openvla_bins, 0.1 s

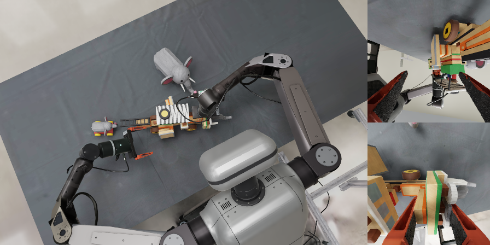R 88 -26 1197, 0 20 98, 100 -8 2, 47. L -151 74 1143, 81 -16 56, -29 -94 15, 99. Camera 1281, 0 -21 -98

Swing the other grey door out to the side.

128 128 128 128 128 128 88 130 127 129 128 129 128 255
